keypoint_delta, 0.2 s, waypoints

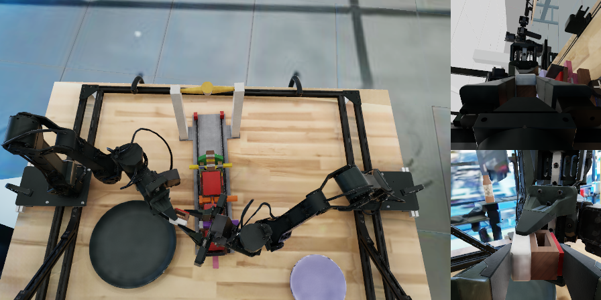R -86 864 183, -94 -6 34, 33 11 94, 37. L -117 863 186, 64 1 -77, -11 99 -9, 26. Camera 1037, 2 92 40, 100 -2 0

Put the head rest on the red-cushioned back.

R500501500512504534488496466 L500499500498513499501489501
